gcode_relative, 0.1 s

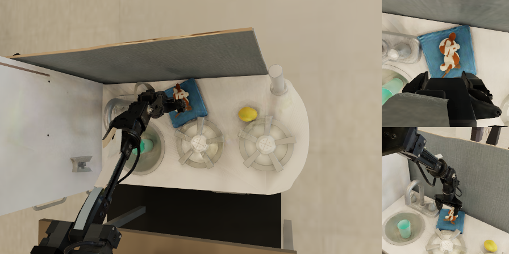R 409 22 83, 10 2 -99, 17 -99 0, 55. Camera 353 -246 732, 2 31 -95, 2 -95 -31

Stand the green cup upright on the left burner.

G91 G1 X-11.4 Y6.1 Z-1.3 A0.0 B-0.9 C-3.8 S56.0
